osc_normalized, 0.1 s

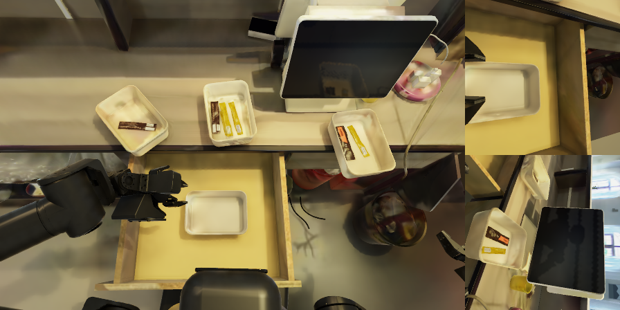R 252 -540 210, 84 46 -28, 48 -88 0, 105. L 335 124 100, 8 -57 -81, -99 2 -11, 39. Camera 151 2 867, 37 -3 -93, -1 -100 2

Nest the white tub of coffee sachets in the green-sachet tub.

[0.000, 0.000, 0.000, 0.000, 0.000, 0.000, -1.00, 0.008, 0.008, 0.019, 0.001, 0.006, -0.002, 0.24]
